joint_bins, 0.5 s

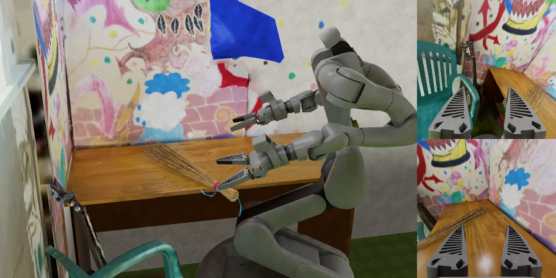R joints -144 5 8 -168 4 -24 8, 354 -249 164, 93 2 -36, 1 -100 -2, 119. L joints 141 -18 -9 -167 -16 30 -11, 357 267 155, 93 2 -36, 14 -94 31, 118. Camera 195 1716 815, 13 -93 -34, -99 -14 0

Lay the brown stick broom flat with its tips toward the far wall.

153 126 105 144 132 123 102 252 128 128 128 128 128 128 128 252
